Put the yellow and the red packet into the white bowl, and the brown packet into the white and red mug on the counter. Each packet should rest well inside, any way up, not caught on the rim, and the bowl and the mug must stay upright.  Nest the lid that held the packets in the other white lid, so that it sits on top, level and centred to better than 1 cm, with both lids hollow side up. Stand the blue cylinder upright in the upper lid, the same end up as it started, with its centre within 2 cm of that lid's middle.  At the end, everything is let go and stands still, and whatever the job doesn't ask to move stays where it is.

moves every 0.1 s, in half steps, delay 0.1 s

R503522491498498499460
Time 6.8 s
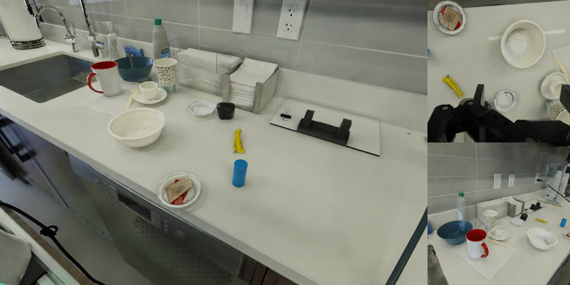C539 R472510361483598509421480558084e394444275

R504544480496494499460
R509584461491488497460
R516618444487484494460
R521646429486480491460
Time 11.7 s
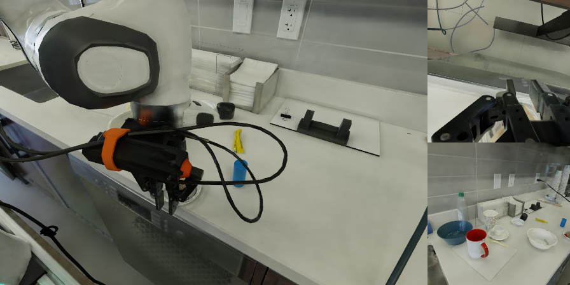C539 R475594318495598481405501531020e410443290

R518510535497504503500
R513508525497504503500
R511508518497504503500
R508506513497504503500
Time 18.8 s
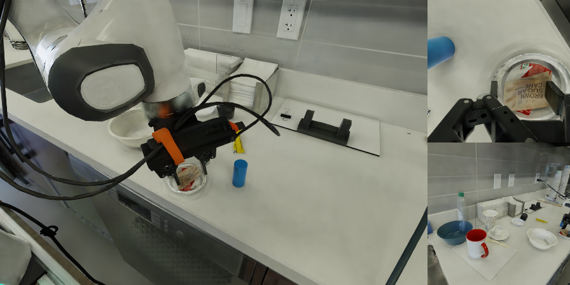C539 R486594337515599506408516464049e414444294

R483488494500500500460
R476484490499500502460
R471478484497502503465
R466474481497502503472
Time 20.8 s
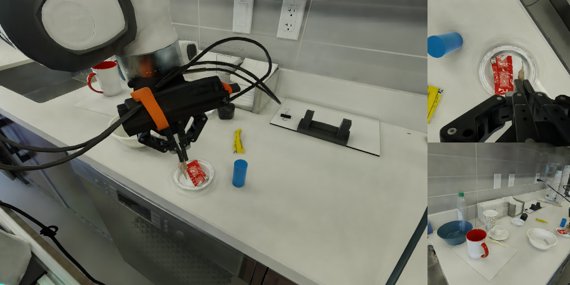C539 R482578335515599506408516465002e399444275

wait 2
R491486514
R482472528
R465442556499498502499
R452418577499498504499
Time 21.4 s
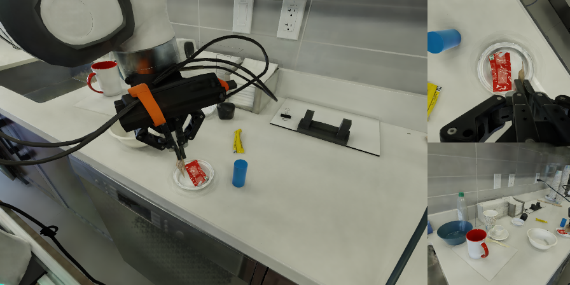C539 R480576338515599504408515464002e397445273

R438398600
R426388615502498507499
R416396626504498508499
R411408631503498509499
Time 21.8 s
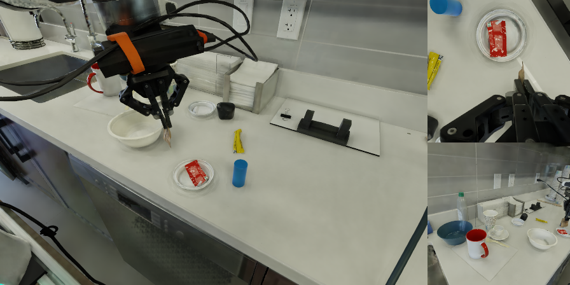C539 R469560354514599503408514463002e392446268

R404430637501498509499
R402448645501498511499
R400468650498498512499
R401486655498498512499
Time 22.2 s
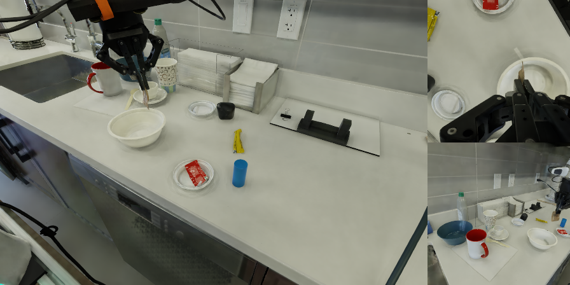C539 R456551369513599505409514462002e393446270

R401500659496500513499
R400510663494500513499
R399514665494500513499
R399514667494498513499
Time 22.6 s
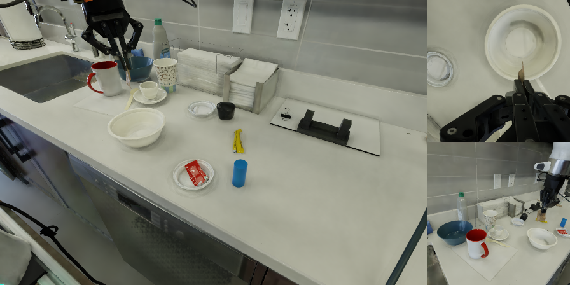C539 R440549392510599504409511461002e397443283

R396516668494498513499
R396516668494498513499
R396518668494498513499
R394520669494498513499
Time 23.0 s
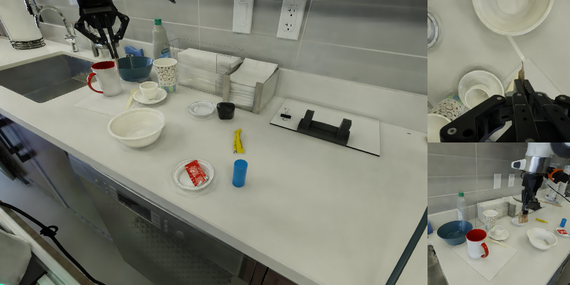C539 R428549410508600503409509460002e400443297

R392524669494500513499
R391528670494500513499
R393532665494500513499
R397534658494500513499
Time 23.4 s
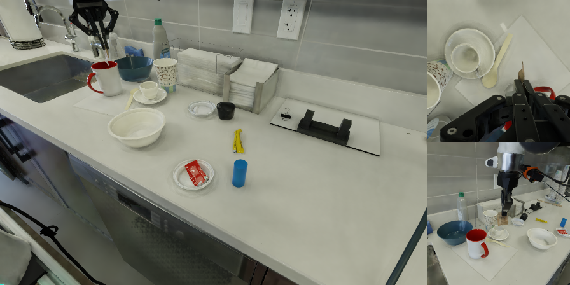C539 R413549431506600502409507459002e401446314

R411534635494500513499
R424534616494500513499
R448530582494500511499
R465526554497500509499
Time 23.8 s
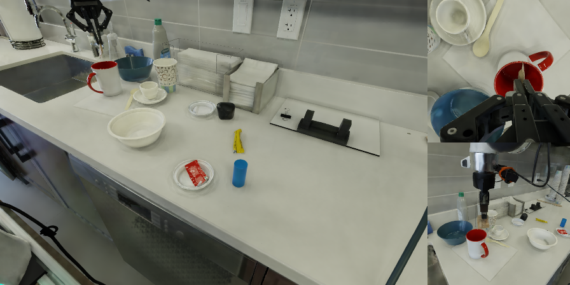C539 R404551446504600501409504459002e401451328

R474524534497500509499
R479522520497500508499
R478520516497500508499
R479522514497500508499
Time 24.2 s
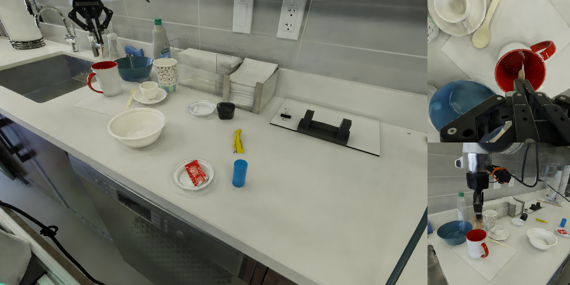C539 R403551448503600501409503459002e401454332

R481522513496498507499
R488518511
R496510507
R501502504
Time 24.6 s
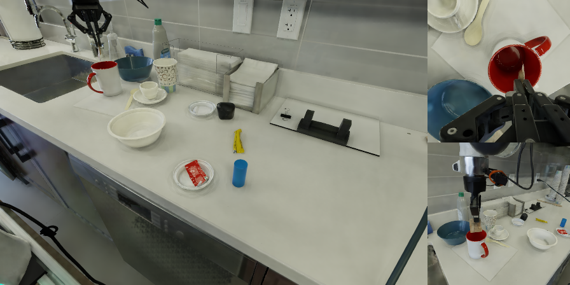C539 R400555450500600499409500459002e401455334

R504496499
R505494497
R504494495
R502496494
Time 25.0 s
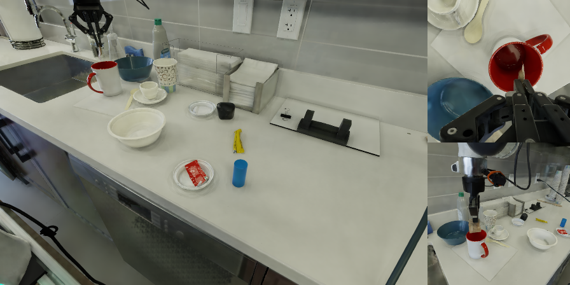C539 R401554451500600499409500458002e401455335

R500498494
R500498494
R500498494
R500498494
R500498494
R497522497
R494546498
R494576500
R496600505
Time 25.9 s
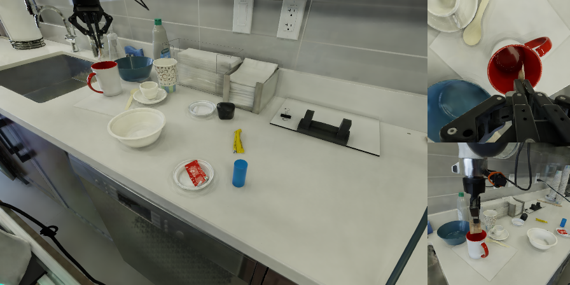C539 R400558449500600498409499458002e401456336

R499616510
R500622513
R501606511
R499588508505502497499
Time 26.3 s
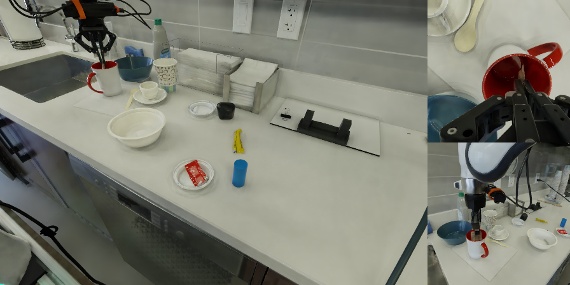C539 R400574448499600497409498458002e401459340

R499556508505502497499
R501532509505502497499
R501516511505502497499
R503510511505502497499
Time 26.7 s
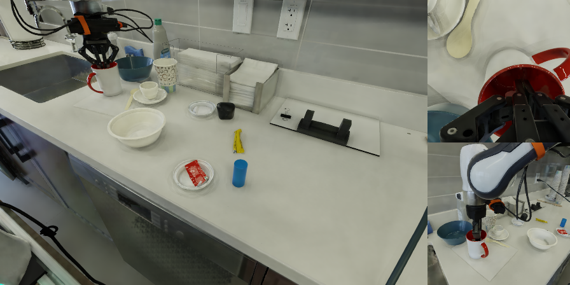C539 R400578448499600497409498458002e402460342

R501508511505502497499
R501508511505502497499
R501510509
R501510504
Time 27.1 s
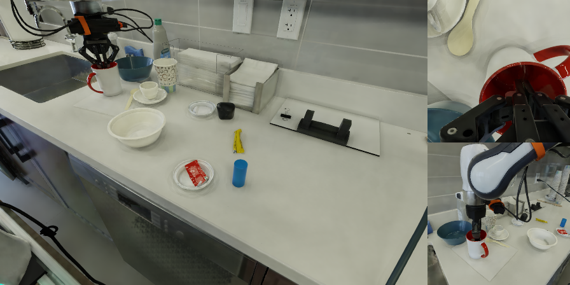C539 R400578449499600499409499458002e402460342

R501508503
R501504503
hold
hold
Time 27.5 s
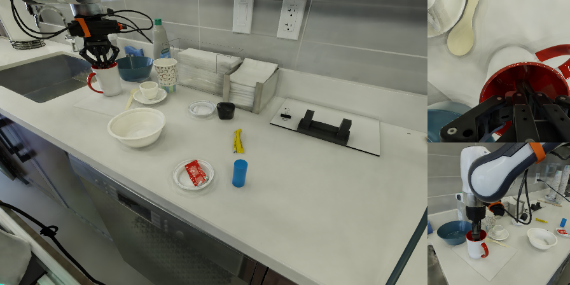C539 R400580449500600499409500459002e402461342

hold
hold
R499498502500500500514
R499498502500500500510
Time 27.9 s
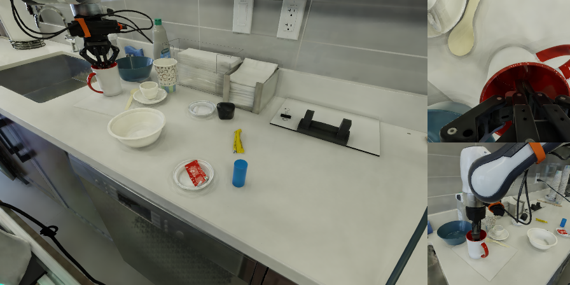C539 R400580449500600500409500459008e402461342

R499474502500500500508
R499450502
R508408488
R518374470
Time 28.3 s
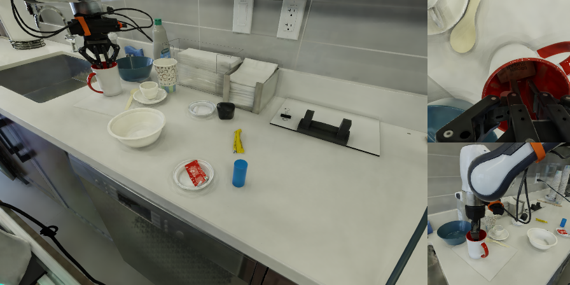C539 R400576451501600501409501459012e402459340

R547376427499498497500
R574394390
R597436353499496496500
R609470328497496495500
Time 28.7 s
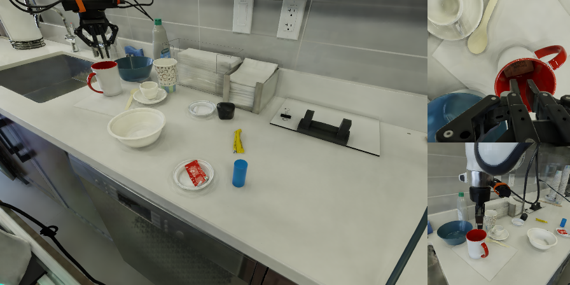C539 R410560441503600502408503460012e402452327

R610488319499496496500
R607496323502494494500
R604496326504494495500
R601494327506494496500
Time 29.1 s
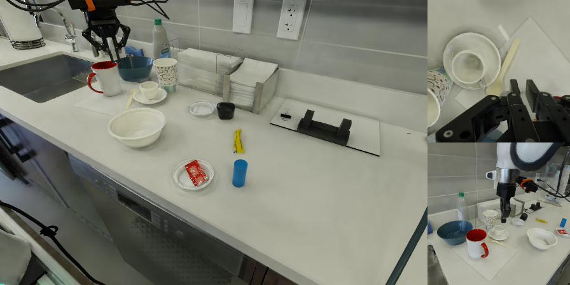C539 R426560421506600500409505460012e403446313

R598492330506494496500
R599490333508494496500
R599488335508492494500
R598490337508492494500
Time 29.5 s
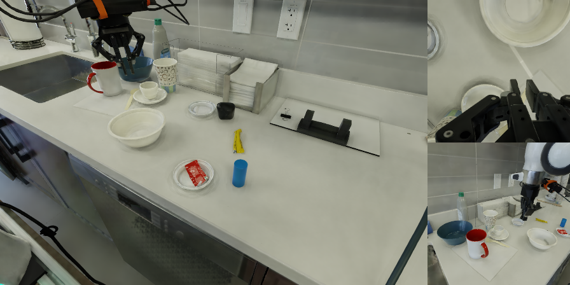C539 R443560399509600501409508460012e401443297

R596490338508492494500
R594490342508494494500
R594490343508494494500
R592490347508494494500
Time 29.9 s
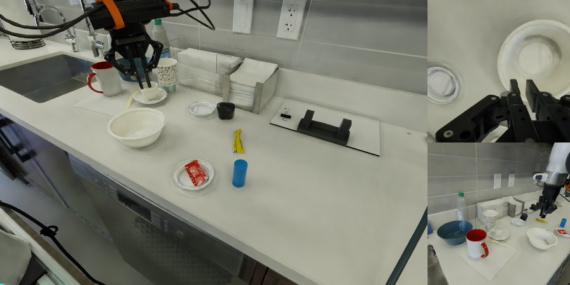C539 R461560374512599503409512459012e398443281

R592492349508494494500
R593494352508494494500
R591512357509492492500
R590530361509492492500
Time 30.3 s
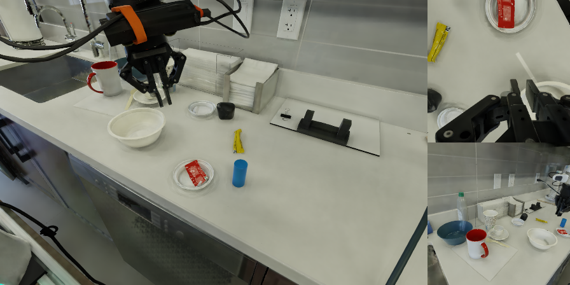C539 R475560355515599504410515459012e395445273

R568570390509492492500
R549600415508494494500
R525608451506494496500
R513604475501494498500
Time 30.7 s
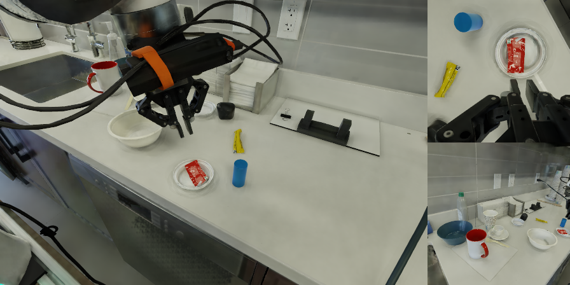C539 R484571340519598509411521459012e397445272

R511570487
R511540491
R513516492
R513500494
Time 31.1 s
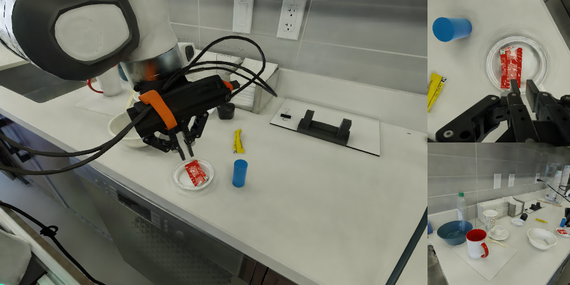C539 R484581340518598508411520458012e402443279

R515494494
R515494494
R512494496
R508496496
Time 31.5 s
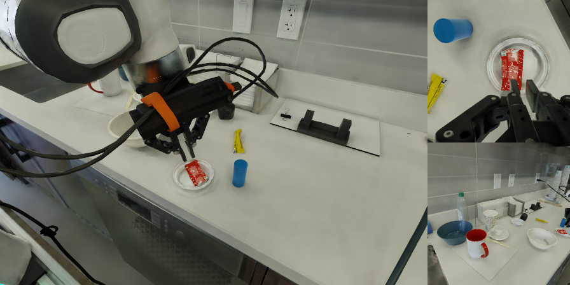C539 R485580339519598509412521457012e403443280

R504496499
R500498500
hold
hold
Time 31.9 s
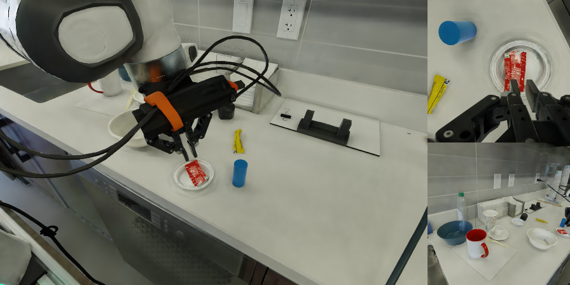C539 R486580339519598509412521456012e403443280

hold
R502522501500502500529
R506544502500502500529
R508564503500502500526
R507578504499500502517
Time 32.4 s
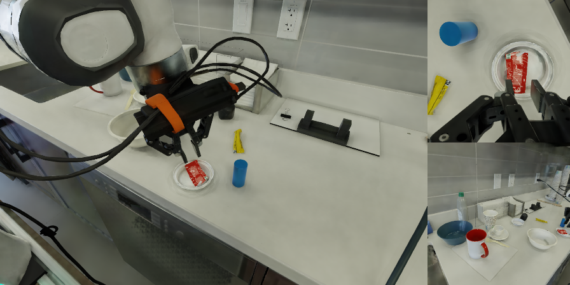C539 R487584339520598509412522457036e406443284

R504572506499500502508
R504560506
R504546506
R507536504
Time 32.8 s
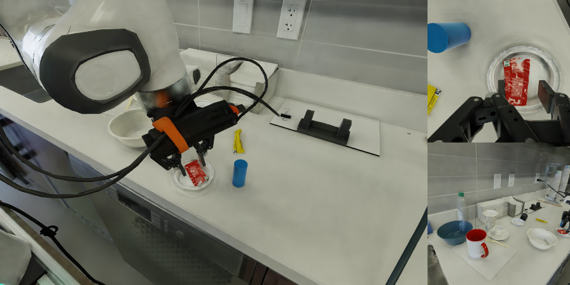C539 R487592339519598509412521457040e413444292

R509532505
R509530505
R507524504
R505518504
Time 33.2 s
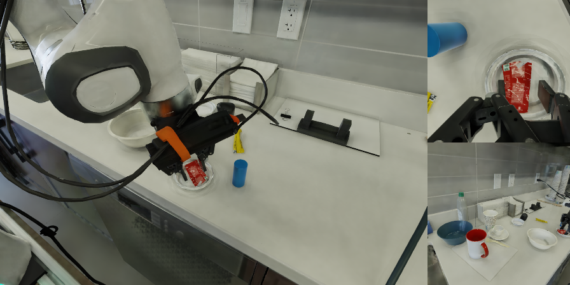C539 R487595340519598510412521457040e415445297

R505512504
R503508503
R501506503
R501506503
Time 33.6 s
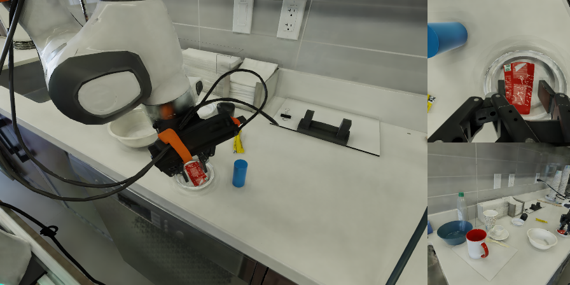C539 R488595340519598509412521457040e416445299

R501506503
R502506501
R500504500
hold
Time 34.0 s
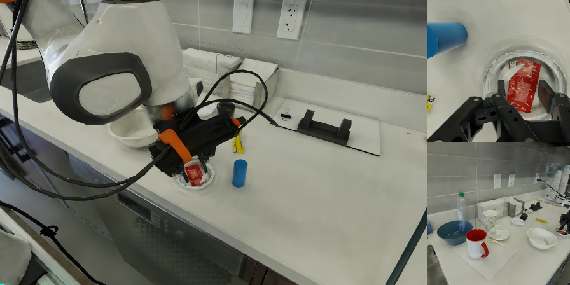C539 R488596340519598509412521457040e416445299

hold
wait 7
R494484500
R491464503
R487452506483506501500
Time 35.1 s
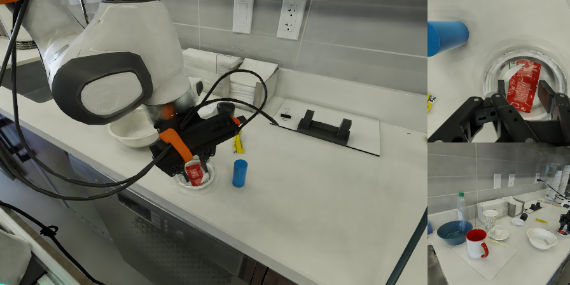C539 R487596340519598507413521455040e415445298

R485442512470512503500
R491432520456516500500
R498428525448516498500
R503436524451514494500
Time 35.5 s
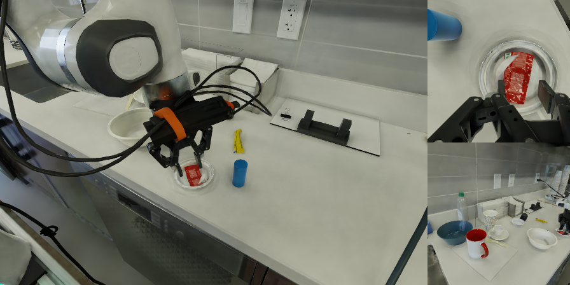C539 R484591342516598489410510457040e413444297

R506444521458512494500
R508460513472510495500
R509474505482506496500
R510484501491504497500
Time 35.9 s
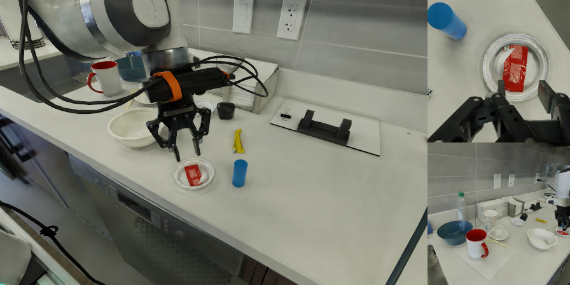C539 R484586345517595472409504459040e412444300

R507486498495504496500
R504486499497504497500
R504484501
R504484501
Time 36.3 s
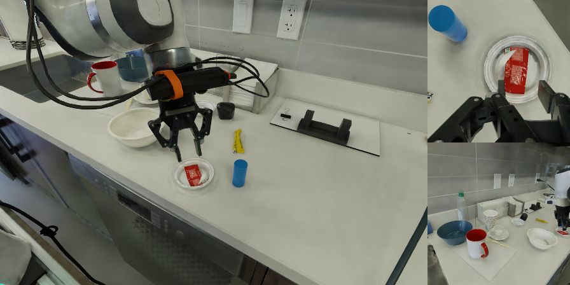C539 R484586344517594471408504460040e412444301

R503486503
R500490500
R499494497
R497496495
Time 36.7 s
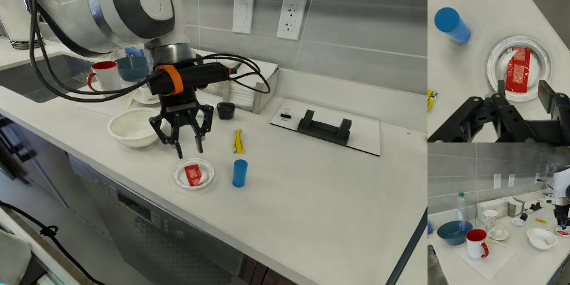C539 R485584345517594470408504460040e412444301

R497496495
R497498497
R494500498
R494502498
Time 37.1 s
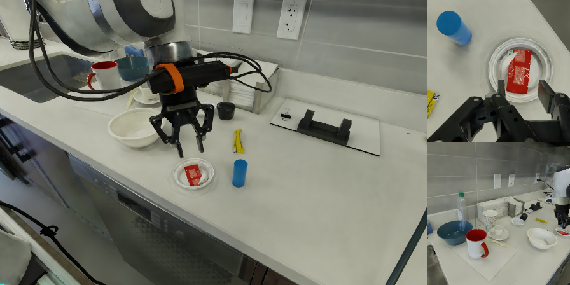C539 R486584345518594470408505461040e412444301

R494502498
R494502498
hold
hold
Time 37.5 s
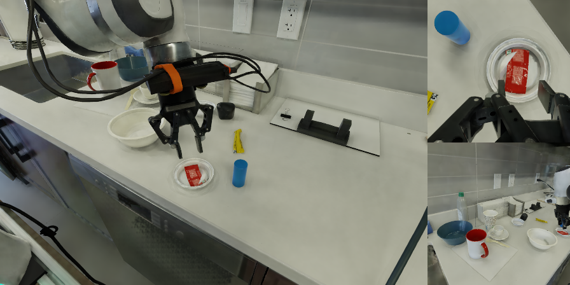C539 R485584344517594470408504461040e412444300

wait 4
R504520495
R506538487
R509552484
R514560484
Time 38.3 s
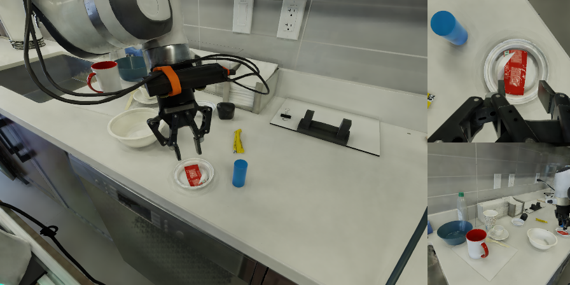C539 R484586343517594470408504460040e412444301

R515556488
R516548490
R515542494
R515538494
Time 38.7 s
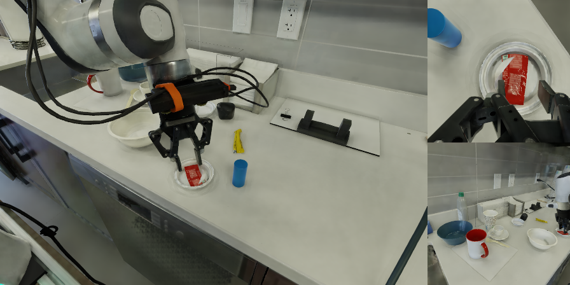C539 R485592341517594470409503459040e415445304

R515536494
R515536492
R515530494
R512524496
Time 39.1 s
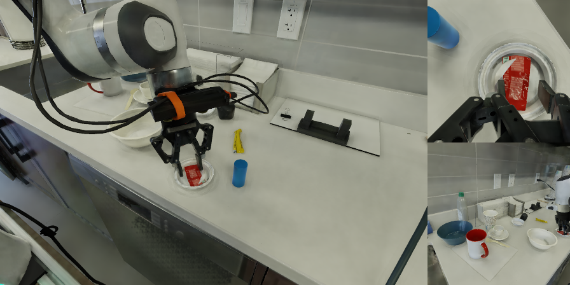C539 R485595340517594470409503459040e417446306

R511518499
R511514499
R510514501
R510514501
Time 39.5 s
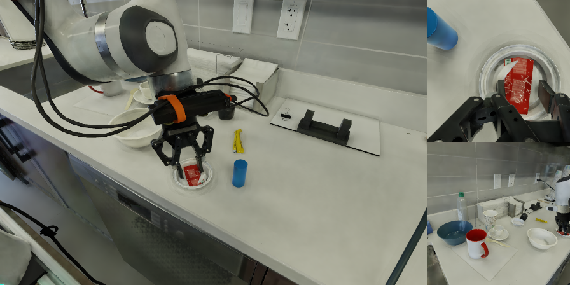C539 R485595340517594470409504459040e417446307

R511512499
R508510501
R506506502
R506506502
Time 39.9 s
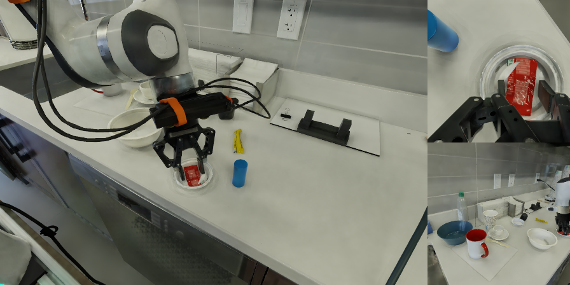C539 R486596340517594471408505460040e418447307

R503506503
R501506503
R501506503
R499506502
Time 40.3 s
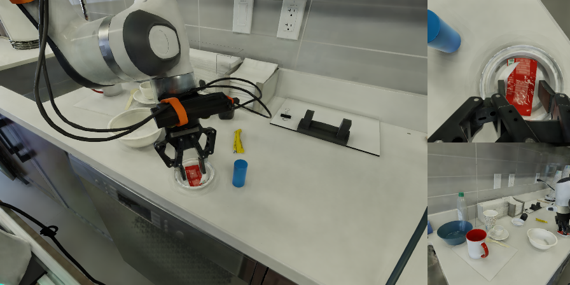C539 R487596340518594471408505460040e418447308

R499506502
R497506501
R497506501
R497506501
R497506501
R497504501
R497504501498500499460
R497504501498500499460
R498506499497500501462
R496506499497500501466
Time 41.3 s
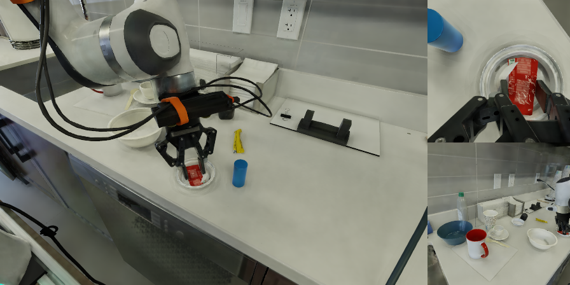C539 R487596340518594471408505460033e418447308

R496506499497500501467
R496506499497500501468
R496506499
R496506499
R496506499
R496506499
R496506499
R496506499
R494506498
R494506498
R494506498
R494506498
R494506498
R494506498
R494506498
R494506498
R494506498
R494506498
R494506498
R494486498
R494464500
R478432510
R461398521
R429386550499508502490
